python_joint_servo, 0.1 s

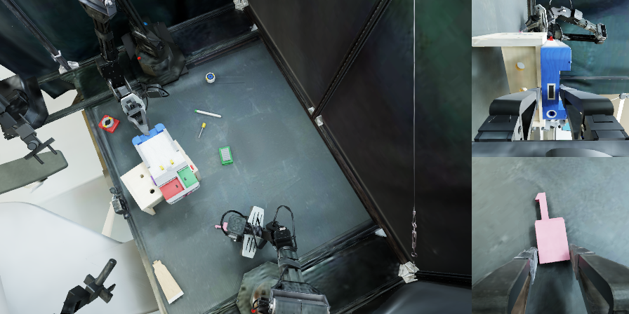R joints -33 -4 67 70 45 -141, -12 -225 16, -50 44 -75, 66 75 0, 26. L joints -56 8 65 114 81 105, -131 144 142, 14 -99 -2, 1 -2 100, 22. Camera -40 -298 1037, 13 27 -95, 90 -44 0
right.servo_j([-0.581, -0.075, 1.162, 1.222, 0.777, -2.455])
right.gripper.move(0.026)
left.servo_j([-0.978, 0.147, 1.136, 1.989, 1.418, 1.829])
left.gripper.move(0.022)

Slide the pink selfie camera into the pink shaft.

right.servo_j([-0.584, -0.150, 1.161, 1.123, 0.838, -2.295])
right.gripper.move(0.000)
left.servo_j([-0.982, 0.154, 1.144, 1.989, 1.424, 1.828])
left.gripper.move(0.000)
